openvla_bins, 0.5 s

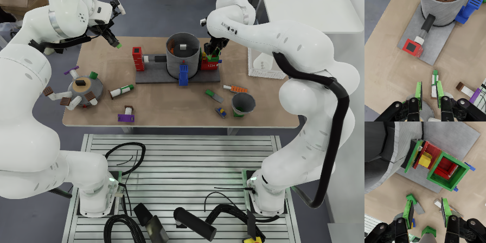R 155 -328 1090, -8 46 88, 82 -47 32, 44. L -276 -331 931, 27 19 94, 55 77 -32, 22. Camera 1009, 2 -42 -91

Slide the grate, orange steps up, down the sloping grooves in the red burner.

139 146 122 122 194 209 137 128 128 128 128 128 128 66
